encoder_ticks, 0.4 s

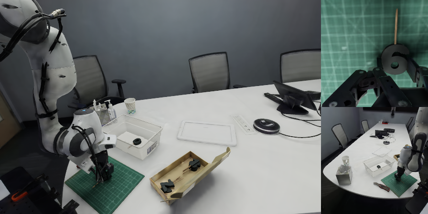R joints 4 47 -4 -140 -14 188 17, 407 33 18, 0 1 -100, 4 100 1, 42. Camera 125 -531 631, 72 52 -46, 55 -83 -9
2098,2581,2007,454,1888,4190,2240,42

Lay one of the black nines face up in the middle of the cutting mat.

2107,2580,2001,450,1888,4197,2240,82
